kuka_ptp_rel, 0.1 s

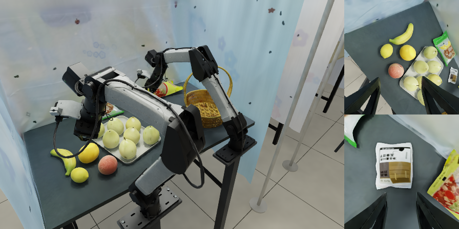R joints 3 134 117 -50 -12 -26, 545 -165 90, 37 22 -90, 53 -85 1, 45. L joints 17 58 70 -69 0 -39, 231 299 260, 52 15 -84, 73 -59 35, 65. Camera -384 459 719, 62 -53 -58, -65 -76 -1

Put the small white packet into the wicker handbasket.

R: PTP_REL {A1 0.33, A2 0.34, A3 0.27, A4 0.10, A5 -0.10, A6 0.39}
R: GRIP(45.5)
L: GRIP(64.0)
